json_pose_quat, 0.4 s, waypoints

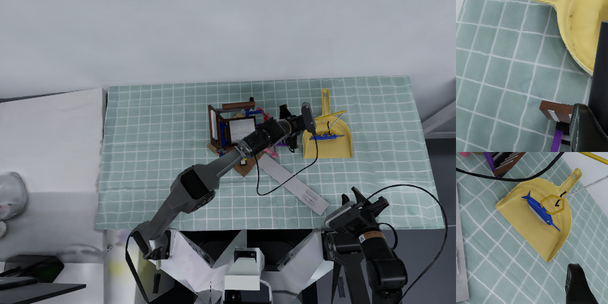R 122 -293 270, 82 3 -57, 46 -64 62, 27. L 381 -181 147, 42 -44 -80, -91 -26 -33, 15. Camera 0 -11 1062, 30 6 -95, 1 -100 -6
{"right": {"position": [0.122, -0.293, 0.270], "rotation": [0.184, 0.798, 0.385, 0.425], "gripper": 0.027}, "left": {"position": [0.381, -0.181, 0.147], "rotation": [0.037, 0.727, -0.608, 0.317], "gripper": 0.015}}

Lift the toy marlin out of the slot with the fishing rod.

{"right": {"gripper": 0.028}, "left": {"position": [0.378, -0.181, 0.144], "rotation": [0.027, 0.729, -0.613, 0.303], "gripper": 0.000}}
